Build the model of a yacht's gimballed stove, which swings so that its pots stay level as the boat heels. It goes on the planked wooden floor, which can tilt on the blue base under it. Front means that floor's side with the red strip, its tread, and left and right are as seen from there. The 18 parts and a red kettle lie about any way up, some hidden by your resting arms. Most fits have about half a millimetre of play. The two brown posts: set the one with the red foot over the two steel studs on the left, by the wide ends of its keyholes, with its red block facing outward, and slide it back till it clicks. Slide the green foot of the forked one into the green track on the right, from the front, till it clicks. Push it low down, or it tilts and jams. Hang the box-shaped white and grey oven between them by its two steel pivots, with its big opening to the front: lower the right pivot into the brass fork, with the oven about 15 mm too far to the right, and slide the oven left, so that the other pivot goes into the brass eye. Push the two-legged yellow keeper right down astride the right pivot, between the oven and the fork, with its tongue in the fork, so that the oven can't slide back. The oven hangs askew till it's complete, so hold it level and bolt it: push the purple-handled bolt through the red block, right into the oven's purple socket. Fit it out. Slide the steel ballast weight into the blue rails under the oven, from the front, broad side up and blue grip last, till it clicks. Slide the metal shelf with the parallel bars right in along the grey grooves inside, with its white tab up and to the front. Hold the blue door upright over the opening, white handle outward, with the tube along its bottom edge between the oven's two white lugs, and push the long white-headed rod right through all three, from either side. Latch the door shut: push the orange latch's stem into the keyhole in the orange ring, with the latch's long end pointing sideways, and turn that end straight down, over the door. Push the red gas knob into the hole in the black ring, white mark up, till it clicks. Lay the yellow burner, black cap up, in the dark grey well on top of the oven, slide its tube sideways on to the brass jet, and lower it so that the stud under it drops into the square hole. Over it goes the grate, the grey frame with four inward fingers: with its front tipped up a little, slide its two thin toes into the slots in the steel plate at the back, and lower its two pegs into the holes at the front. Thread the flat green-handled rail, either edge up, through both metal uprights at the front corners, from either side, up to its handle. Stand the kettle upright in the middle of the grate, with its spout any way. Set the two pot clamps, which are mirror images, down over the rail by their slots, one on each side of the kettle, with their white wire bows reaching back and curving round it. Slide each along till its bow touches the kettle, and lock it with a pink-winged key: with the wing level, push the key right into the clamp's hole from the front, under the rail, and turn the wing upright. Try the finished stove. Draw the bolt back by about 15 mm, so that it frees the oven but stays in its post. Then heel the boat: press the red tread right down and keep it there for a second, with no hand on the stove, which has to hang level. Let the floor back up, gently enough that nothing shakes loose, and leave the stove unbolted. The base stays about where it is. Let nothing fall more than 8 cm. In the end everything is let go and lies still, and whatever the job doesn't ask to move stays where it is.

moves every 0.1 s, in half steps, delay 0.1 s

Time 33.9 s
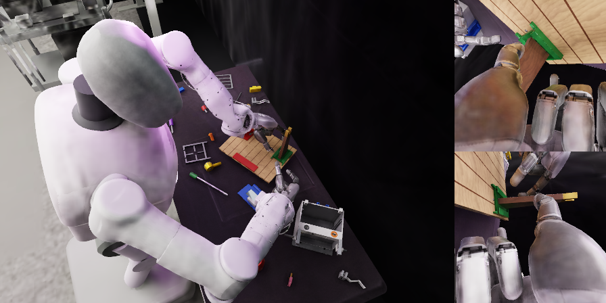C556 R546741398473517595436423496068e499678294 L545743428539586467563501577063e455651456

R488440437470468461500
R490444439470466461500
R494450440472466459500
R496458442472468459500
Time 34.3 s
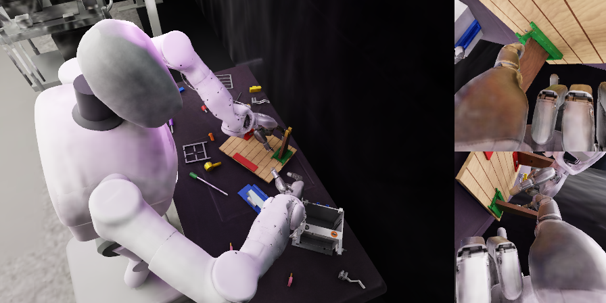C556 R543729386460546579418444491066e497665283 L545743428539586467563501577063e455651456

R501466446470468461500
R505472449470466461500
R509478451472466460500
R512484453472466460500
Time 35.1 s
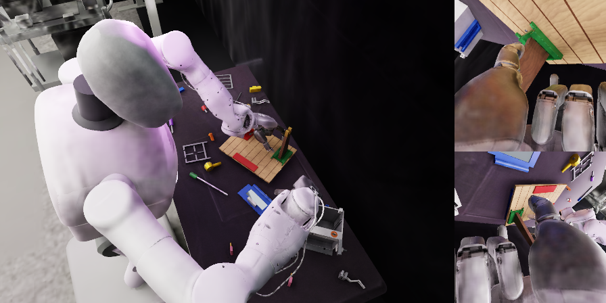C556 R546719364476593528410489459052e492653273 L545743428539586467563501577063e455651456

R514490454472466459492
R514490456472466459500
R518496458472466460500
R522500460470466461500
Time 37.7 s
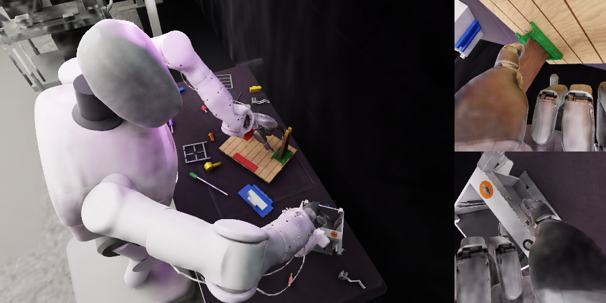C556 R573739338567571480472500404034e501636292 L545743428539586467563501577063e455651456

hold
hold
R502500500500500500467
R502500500500500500467
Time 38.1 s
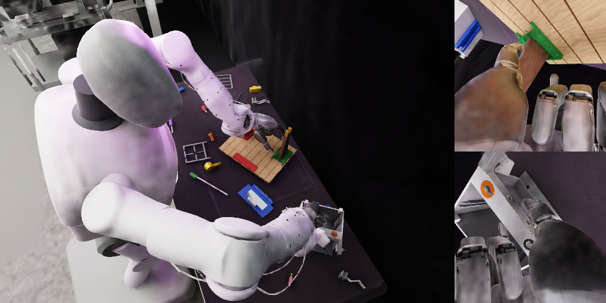C556 R573739338568571480472500404029e501636293 L545743428539586467563501577063e455651456

R500500500500500500479
R500500500500500500479
R500500500500500500479
R500494500
R500490500
R502480500
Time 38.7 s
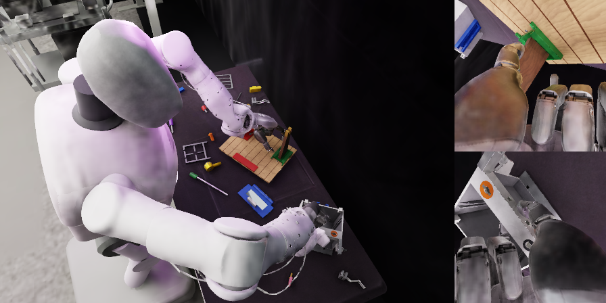C556 R572739338567571480473499404024e501635293 L545743428539586467563501577063e455651456

R502472500e499462528
R502462500e497450534
R504454504
R502474502
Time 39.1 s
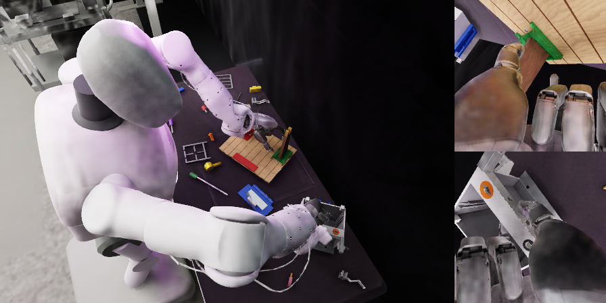C556 R572732338567571480472499404024e500629296 L545743428539586467563501577063e455651456

R502492500
hold
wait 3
R495494509500508502490 L498484502499500508500
R489488513496518504490 L496466502498500518500
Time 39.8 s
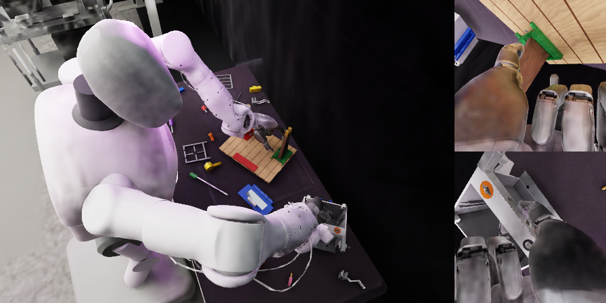C556 R572730338567571479471499404024e499626296 L545742428538586467564502577063e455649456

R476476526493534509490 L493434511492500525500
R465470536491548513490 L488412519487502529500
R460468540487552515490e499468554 L485406530486504525500
R459468536485552515490e502474560 L479412532486504519500e466430519
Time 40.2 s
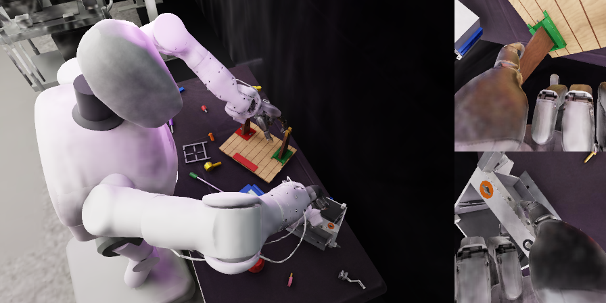C556 R567725343552574458445491417024e499622302 L543728431520590461563519576063e451637460

R457470536487548515490 L472418539485504515505e462436522
R453474535488548517490 L468420543485506513505
R451480535490550521490 L456428548485506511500
R451482535492550523490 L447436551487506511500
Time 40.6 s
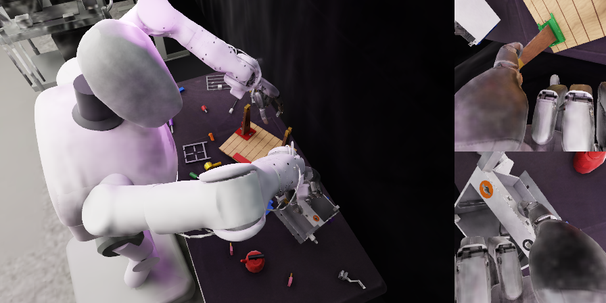C556 R557719350520575437420475445024e500619313 L536711439508587451563534570066e442625466

R451486533494550525490 L441438554487504509500
R449486535498548524490 L441436552485504508500
R449488533502548524490 L458452540488502505500
R451490533504548526490 L474468527492500503500
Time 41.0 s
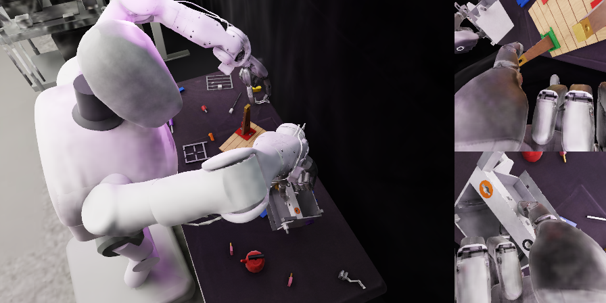C556 R544716359477573436412457482024e501620323 L523697451500581442562546564067e429619473

R455492532511546527490e490488543 L487484511
R457492534515546527490e486480542 L498496502
R463492534516544525490
R463496530519544526490
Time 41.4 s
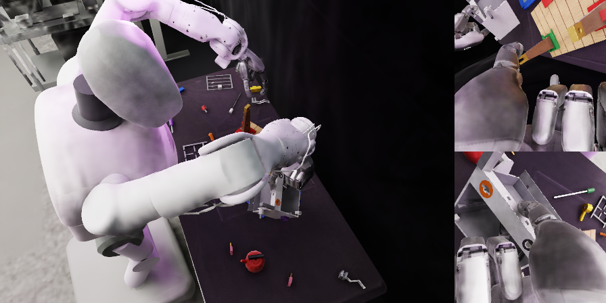C556 R536714366446571455419442505024e500619328 L522695453499580440562547563067e426619475

R466498527523542530490
R470498527525540530490e500500504
R473500529527540530490e498498504 Le503492494
R477498532527542526490 Le503492494
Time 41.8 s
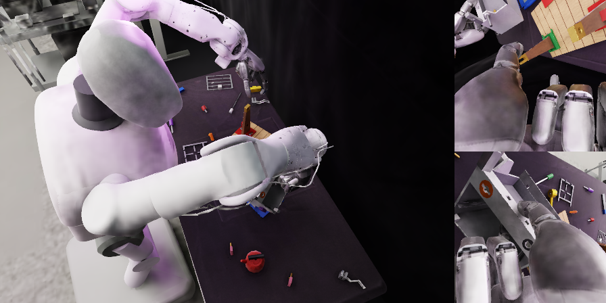C556 R528714372422562488437424516024e501620327 L522695452499580440562548563067e426619475

R479500530527544526490
R479500530526544524490
R481498530524544522490
R483496532522546522490e500498478
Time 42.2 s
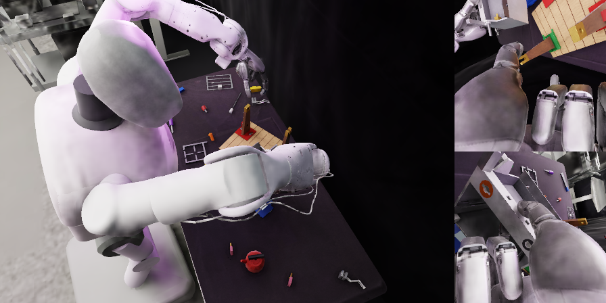C556 R524713379415546526458411517024e502621322 L522695452499580440562548563067e427618474

R483496536520550520490e496494482
R484496538516550519490
R484494540512552519490
R484494540510552517490
